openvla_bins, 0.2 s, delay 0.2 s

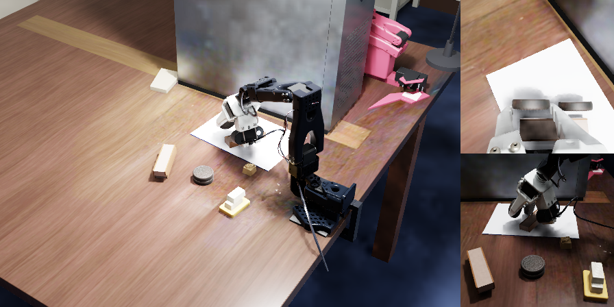R 2 -71 1371, -22 35 91, 90 -29 33, 40. Camera 833, 0 -79 -62

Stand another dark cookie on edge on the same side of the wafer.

128 132 130 128 128 128 63
